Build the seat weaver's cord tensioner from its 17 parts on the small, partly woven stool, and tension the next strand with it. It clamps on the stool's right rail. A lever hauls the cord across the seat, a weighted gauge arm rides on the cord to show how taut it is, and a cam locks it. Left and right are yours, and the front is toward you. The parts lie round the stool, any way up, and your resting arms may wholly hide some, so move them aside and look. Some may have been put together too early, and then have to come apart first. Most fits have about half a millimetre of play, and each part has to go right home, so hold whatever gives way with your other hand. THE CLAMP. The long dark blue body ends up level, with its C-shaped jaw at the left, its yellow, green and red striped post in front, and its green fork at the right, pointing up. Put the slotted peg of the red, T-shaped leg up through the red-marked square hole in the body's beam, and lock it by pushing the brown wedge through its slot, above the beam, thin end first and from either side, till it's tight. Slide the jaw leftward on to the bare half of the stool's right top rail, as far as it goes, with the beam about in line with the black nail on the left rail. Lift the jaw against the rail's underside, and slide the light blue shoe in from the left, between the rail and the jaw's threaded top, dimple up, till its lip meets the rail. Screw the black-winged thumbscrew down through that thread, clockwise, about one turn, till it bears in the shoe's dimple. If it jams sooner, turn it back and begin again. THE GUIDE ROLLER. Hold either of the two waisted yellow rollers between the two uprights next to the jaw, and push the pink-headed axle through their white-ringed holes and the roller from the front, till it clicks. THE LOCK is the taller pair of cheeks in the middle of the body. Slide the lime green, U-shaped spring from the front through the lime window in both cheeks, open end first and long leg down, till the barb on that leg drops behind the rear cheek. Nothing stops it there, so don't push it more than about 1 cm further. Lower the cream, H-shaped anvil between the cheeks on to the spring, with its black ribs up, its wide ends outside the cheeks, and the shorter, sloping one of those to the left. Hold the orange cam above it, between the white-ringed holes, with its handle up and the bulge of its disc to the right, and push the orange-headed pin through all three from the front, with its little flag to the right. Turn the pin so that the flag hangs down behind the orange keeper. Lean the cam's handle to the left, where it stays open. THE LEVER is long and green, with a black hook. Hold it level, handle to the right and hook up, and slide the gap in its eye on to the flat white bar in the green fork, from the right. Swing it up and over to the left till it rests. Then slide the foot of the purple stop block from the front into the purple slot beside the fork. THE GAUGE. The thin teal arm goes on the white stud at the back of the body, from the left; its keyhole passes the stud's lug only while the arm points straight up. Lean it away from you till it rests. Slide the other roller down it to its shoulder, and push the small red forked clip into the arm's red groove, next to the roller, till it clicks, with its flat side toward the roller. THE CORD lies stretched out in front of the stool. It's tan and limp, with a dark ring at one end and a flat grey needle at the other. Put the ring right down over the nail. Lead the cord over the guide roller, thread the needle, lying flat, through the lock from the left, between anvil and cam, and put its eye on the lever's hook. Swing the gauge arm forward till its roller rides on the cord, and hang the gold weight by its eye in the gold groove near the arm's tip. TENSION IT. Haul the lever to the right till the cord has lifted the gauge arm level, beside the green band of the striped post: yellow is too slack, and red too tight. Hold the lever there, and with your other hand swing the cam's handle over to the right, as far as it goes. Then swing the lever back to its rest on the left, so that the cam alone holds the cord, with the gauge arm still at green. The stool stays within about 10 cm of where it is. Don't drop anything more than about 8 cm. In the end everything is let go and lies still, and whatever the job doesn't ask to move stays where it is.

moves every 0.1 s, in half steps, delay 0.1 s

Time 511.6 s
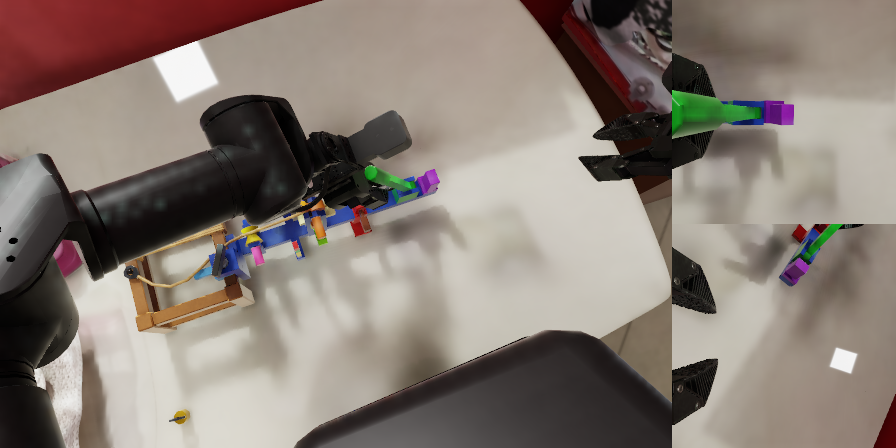C576 R594678325460587529559500581043e648580239 L519703318548586517533500406012e434602259

L506502500503502493490
L502504501503500493490
L501508498501500498490
L499514497
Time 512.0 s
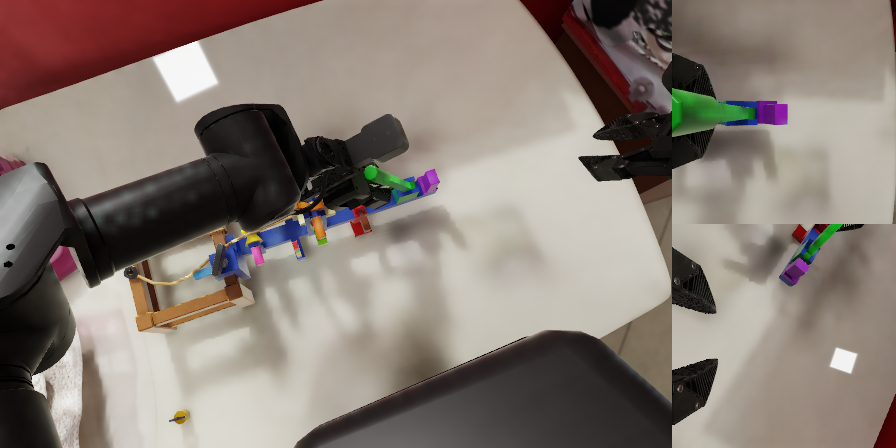C576 R594678325460587529559500581043e648580239 L520703318552584518532500405012e433603258

L502514501499500504490
L503514499
L504510500497500507490e518510505
L504508500496500511490
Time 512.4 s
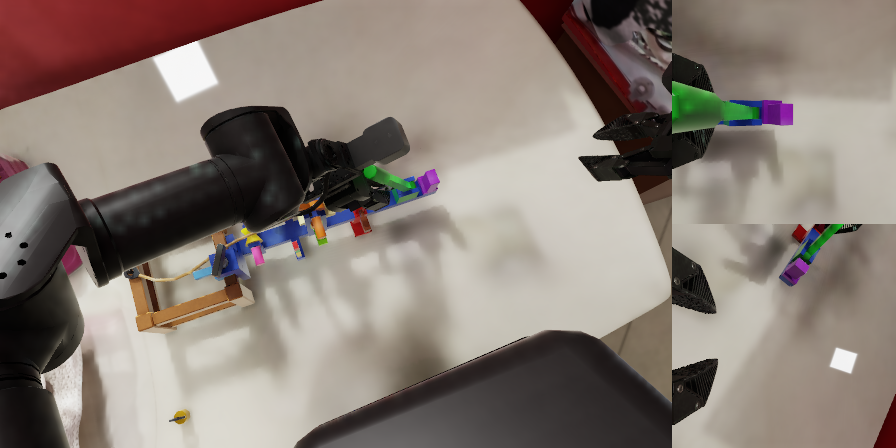C576 R594678325460587529559500581043e648580239 L519706318550585517532500405012e435604259

L508500501
L504498501
hold
hold
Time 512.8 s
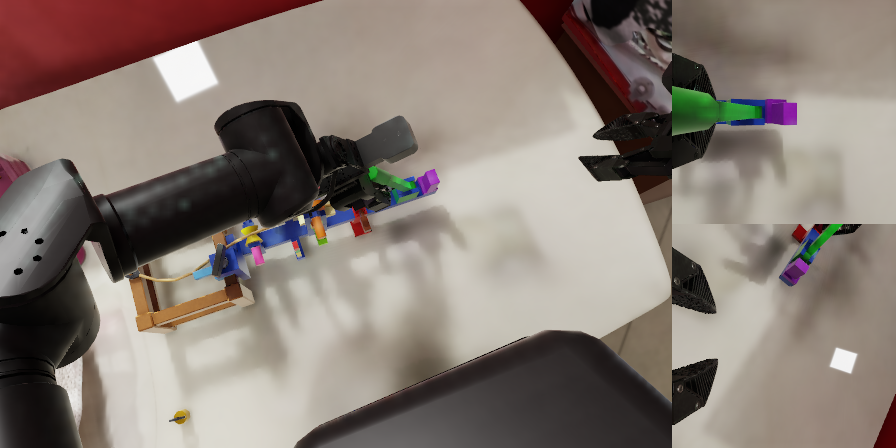C576 R594678325460587529559500581043e648580239 L520707318546587516532500405012e437605260

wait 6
L502498501500500500514
L502500501501500498514
L502500501501500498512
L498500499500500500506
hold
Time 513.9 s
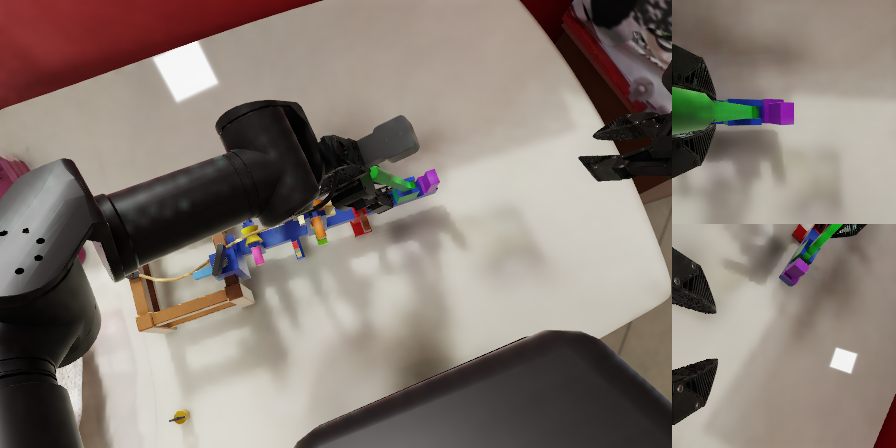C576 R594678325460587529559500581043e648580239 L520707318547587516532500405023e437605260

hold
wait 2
L489480496
L478458491
L468434494
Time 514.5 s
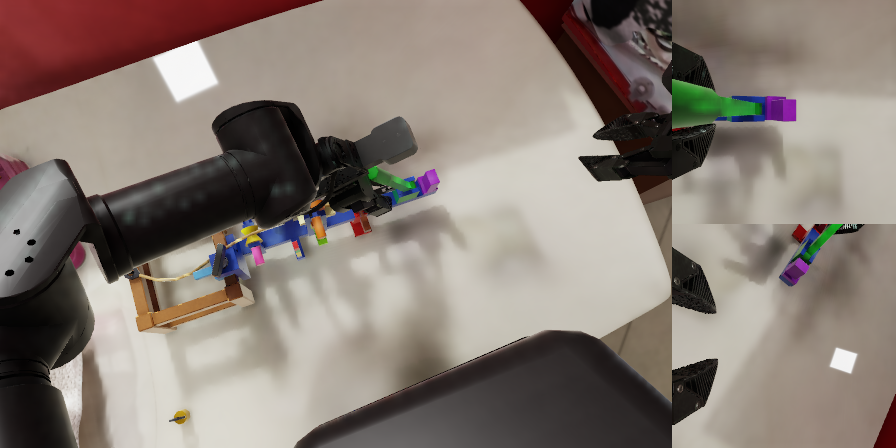C576 R594678325460587529559500581043e648580239 L518703316547587515532499405025e434603259

L470420495
L482448502
L496480505
hold
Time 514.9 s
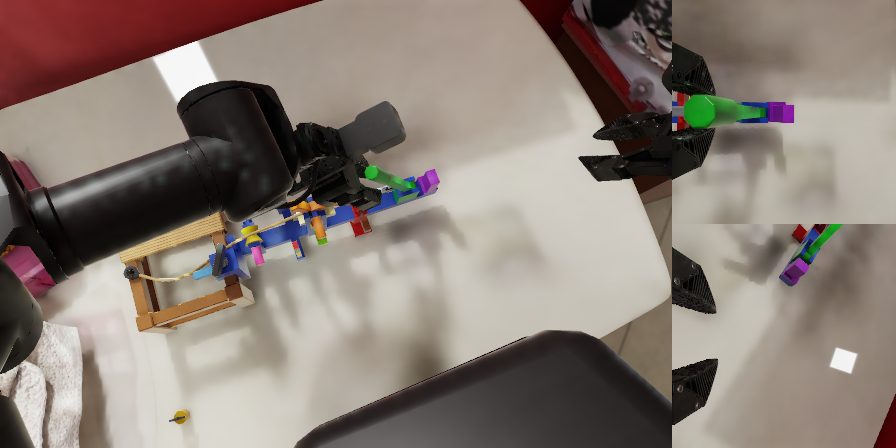C576 R594678325460587529559500581043e648580239 L514693316547587516532500405025e428597258

hold
hold
hold
L463472490501500503511
L428446481501500503511
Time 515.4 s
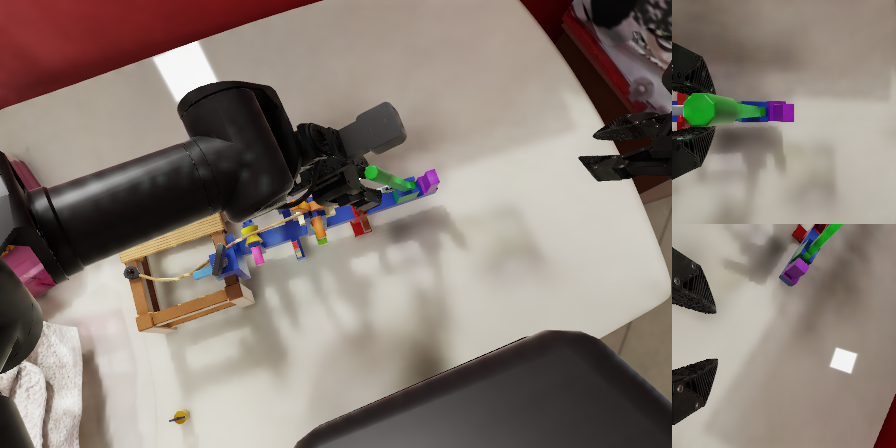C576 R594678325460587529559500581043e648580239 L513692314546587516532500405027e425595256

L415446487502498501509
L428462487
L433472485502500501500
L454482491
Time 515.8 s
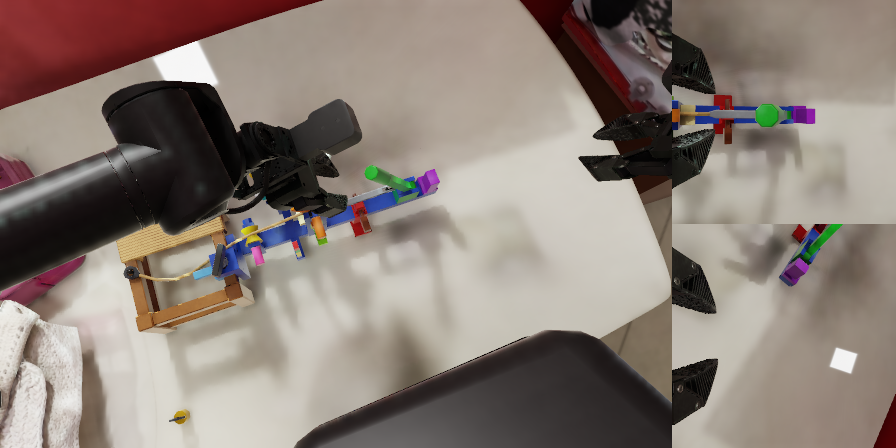C576 R594678325460587529559500581043e648580239 L498684311546587517533501406035e415589250

L455480493502498501500
L444478489
L428474492504498501500
L453482495
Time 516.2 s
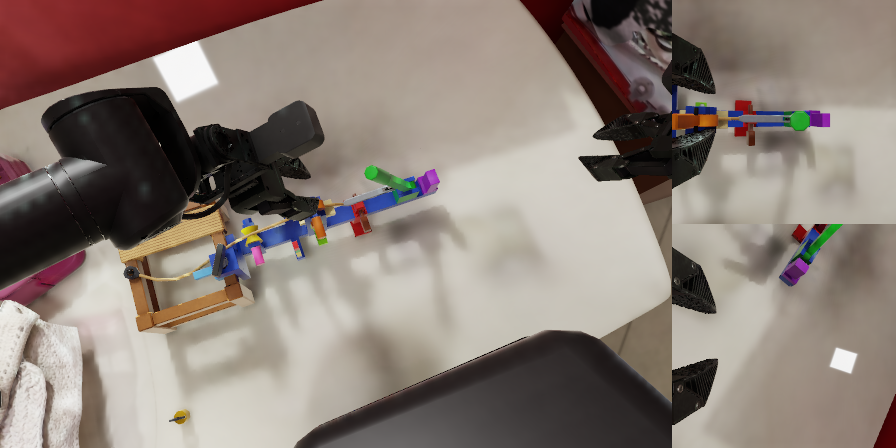C576 R594678325460587529559500581043e648580239 L487680309545587518533502406035e408585243

L456482498
L443476497502500501500
L426472502503496503500
L455482500
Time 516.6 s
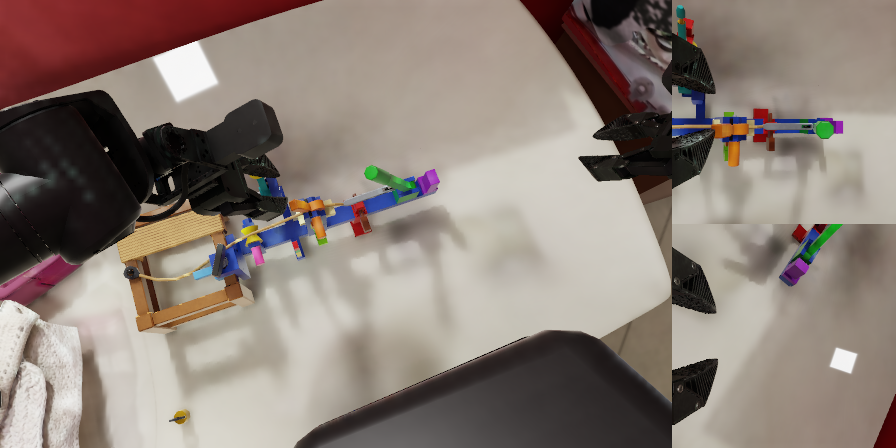C576 R594678325460587529559500581043e648580239 L476676309544587519534504406035e403582236

L459478512504498501500
L450472519506498502500
L433464528507496503500
L459478516
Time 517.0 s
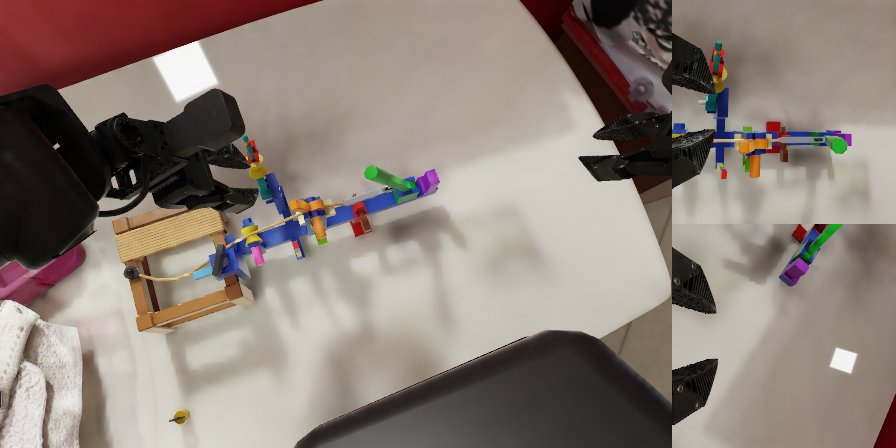C576 R594678325460587529559500581043e648580239 L467671311543588523535507407035e400579231

L486482537506496502500
L503482555505496504500
L505478564507496505500
L505484547506496502500
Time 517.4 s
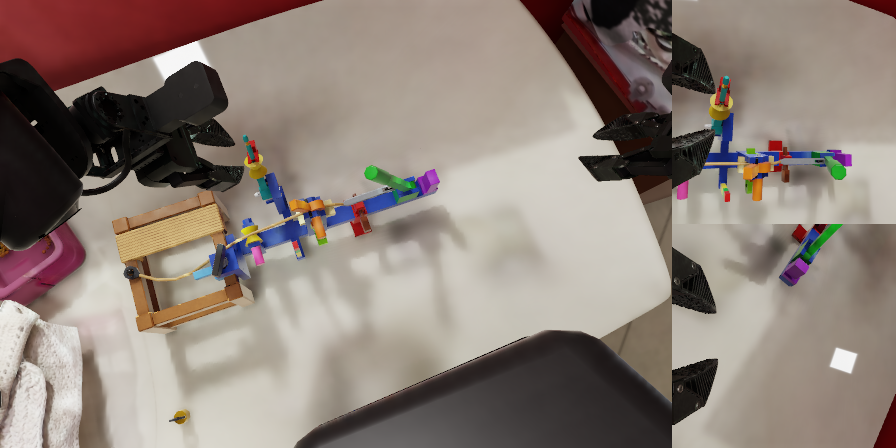C576 R594678325460587529559500581043e648580239 L463667319540588527538511408035e401578233

L505504532504498501500
L506520524504498501500
L511526517
L508522512
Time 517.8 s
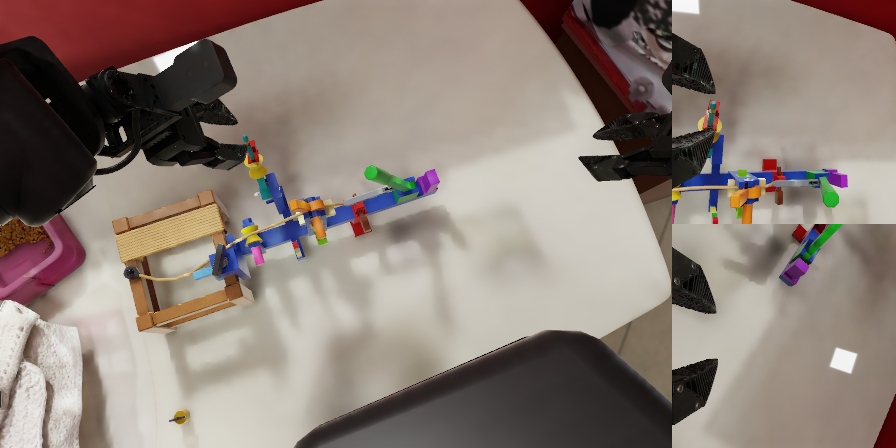C576 R594678325460587529559500581043e648580239 L464668326538587530540514409035e404579237

L506516513
L505514510502500501500
L505514508
L506516507
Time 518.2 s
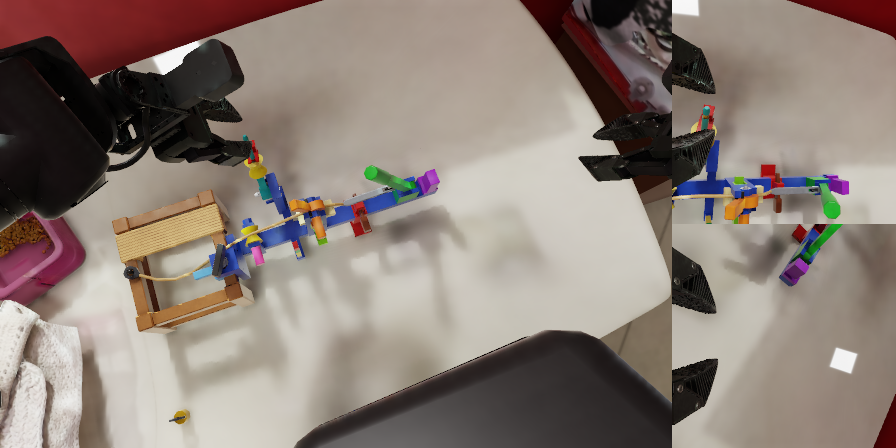C576 R594678325460587529559500581043e648580239 L465670328538587531540515409035e405580239

L505516508
L505512504
L502506501
L500504500
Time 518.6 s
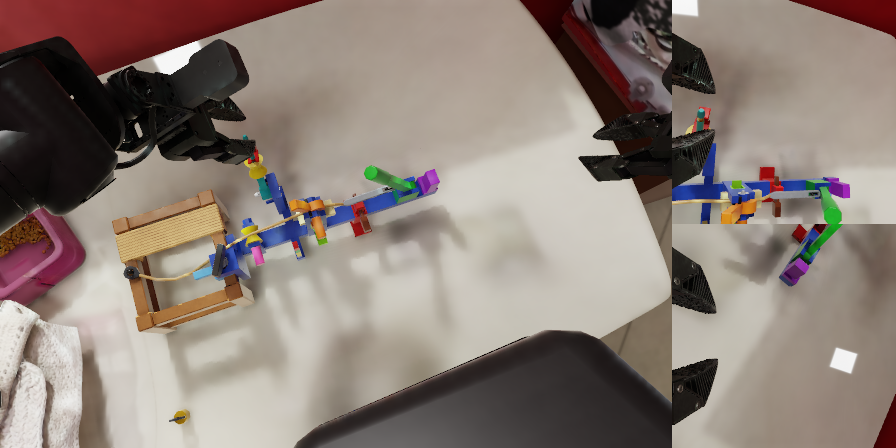C576 R594678325460587529559500581043e648580239 L466672330538587531540515409035e406581240

L500504500
L503504499
L503504497
hold
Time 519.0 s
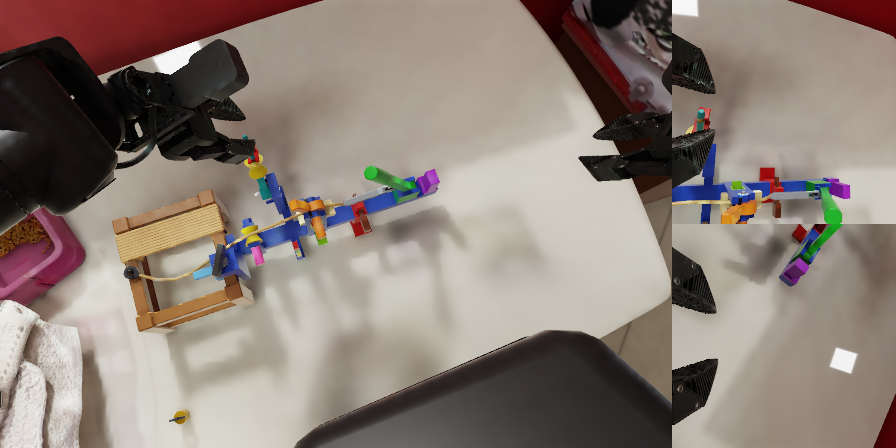C576 R594678325460587529559500581043e648580239 L466672330538587531540515409035e406581241

hold
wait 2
L500524500
L500546500
L506540479506494502500
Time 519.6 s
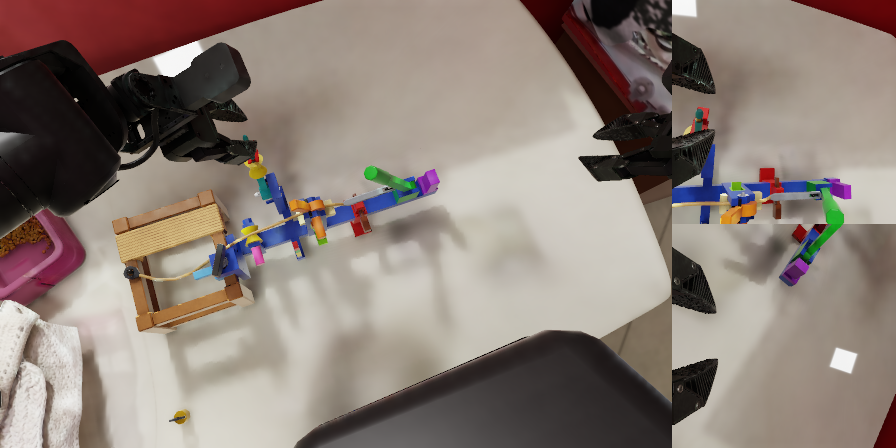C576 R594678325460587529559500581043e648580239 L466675330538587532539516409035e406582240

L513518462511492504500
L521498440516492504500
L523490434519490505500
L519494451510494502500
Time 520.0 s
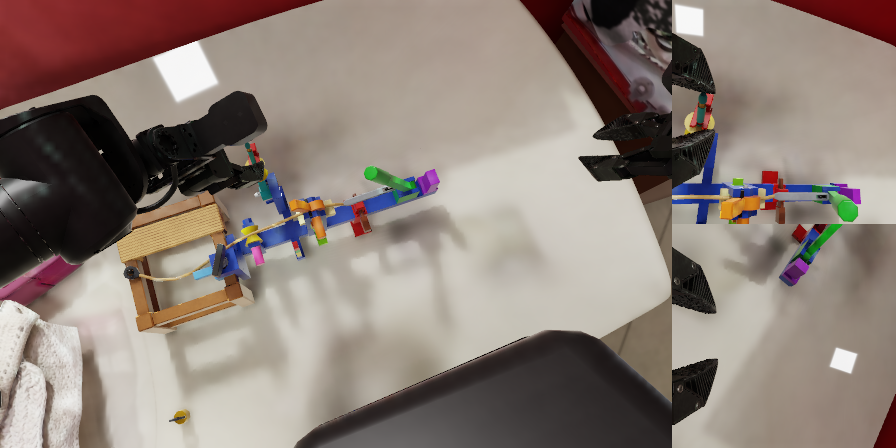C576 R594678325460587529559500581043e648580239 L468678322533584543544526414035e403585235

L519498451512494502500
L515500446521488508500
L518506447511494504500
L518514449513494505500
